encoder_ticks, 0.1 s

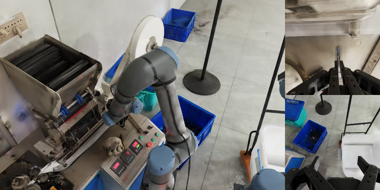R joints -72 -54 -111 -77 82 14, 373 -278 521, 49 1 -87, 2 -100 0, 88. L joints -34 -114 -130 -26 93 -14, 344 518 27, -5 2 -100, 94 -35 -5, 7. Camera -536 168 1212, 69 17 -70, 24 -97 0
1231,1437,781,1173,2981,2205,88,1665,747,564,1757,3106,1884,7

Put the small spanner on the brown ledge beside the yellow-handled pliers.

1231,1437,781,1173,2981,2205,88,1667,741,560,1765,3105,1887,0
